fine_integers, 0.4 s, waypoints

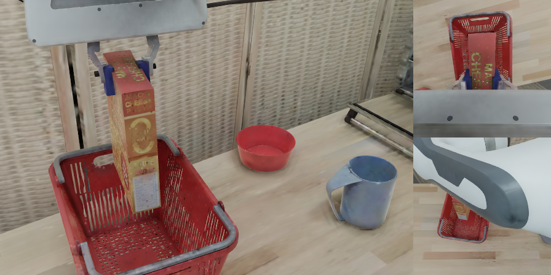R 418 304 312, -19 5 -98, 23 97 0, 28. Camera -75 512 558, 72 -47 -52, -54 -84 1
41788,30409,31224,-3389,-29269,-351,2788

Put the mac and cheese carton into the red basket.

41738,30391,20414,-3395,-29261,-341,2398
